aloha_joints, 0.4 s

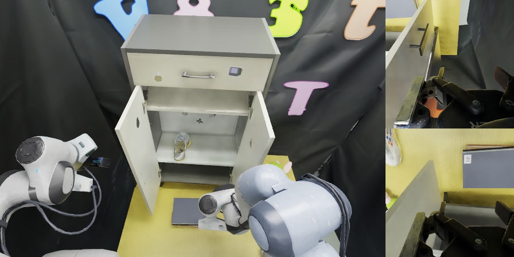R joints 71 0 -47 -160 -85 163 107, 352 -145 305, 38 -15 -91, 6 99 -14, 88. L joints 4 -63 6 -159 2 125 8, 347 360 653, 48 0 -88, 0 100 0, 87. Camera -111 -54 1354, 69 4 -72, 6 -100 0
[0.077, -1.103, 0.111, -2.780, 0.031, 2.187, 0.133, 0.99, 1.242, 0.005, -0.820, -2.790, -1.485, 2.838, 1.876, 1.00]

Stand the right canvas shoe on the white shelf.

[0.077, -1.103, 0.111, -2.780, 0.031, 2.187, 0.133, 0.99, 1.220, 0.169, -0.813, -2.814, -1.895, 2.887, 2.336, 1.00]
